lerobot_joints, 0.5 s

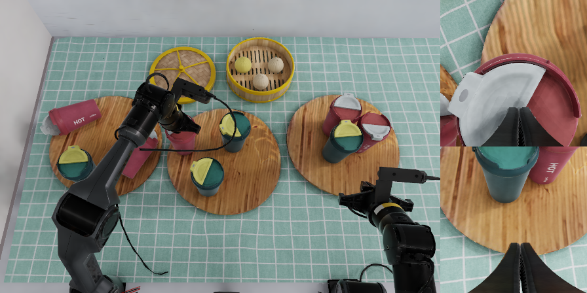R joints -5 46 -41 -1 49 1, 229 -316 222, 66 -10 -74, -9 -99 5, 0. L joints -25 111 -104 0 73 0, 409 127 164, 23 -10 -97, -40 -92 0, 0. Camera 6 1 969, 39 2 -92, 2 -100 -1
{"right_j1.pos": -4.9, "right_j2.pos": 45.9, "right_j3.pos": -41.0, "right_j4.pos": -0.9, "right_j5.pos": 49.0, "right_j6.pos": 1.2, "right_grip.pos": 0, "left_j1.pos": -25.4, "left_j2.pos": 111.2, "left_j3.pos": -103.7, "left_j4.pos": 0.4, "left_j5.pos": 73.0, "left_j6.pos": -0.4, "left_grip.pos": 0}

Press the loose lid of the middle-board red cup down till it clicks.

{"right_j1.pos": -4.9, "right_j2.pos": 45.9, "right_j3.pos": -41.0, "right_j4.pos": -0.9, "right_j5.pos": 49.0, "right_j6.pos": 1.2, "right_grip.pos": 0, "left_j1.pos": -25.3, "left_j2.pos": 108.1, "left_j3.pos": -104.1, "left_j4.pos": 0.2, "left_j5.pos": 74.0, "left_j6.pos": -0.3, "left_grip.pos": 0}
